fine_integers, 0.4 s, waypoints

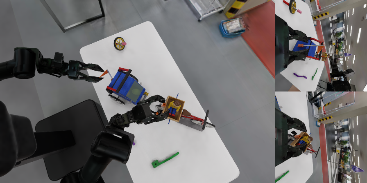R 608 -135 260, 89 -6 -44, -8 -100 -3, 52. L 388 149 222, 84 -43 -34, -46 -89 -1, 30. Camera 449 -166 899, 10 22 -97, 91 -42 0
60780,-13518,25972,26527,-1293,16492,5238,38789,14938,22164,23054,-5650,16213,3047

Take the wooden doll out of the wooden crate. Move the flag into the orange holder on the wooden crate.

61391,-14804,25100,26480,-1257,16503,5224,38795,14950,22179,23056,-5657,16232,2977
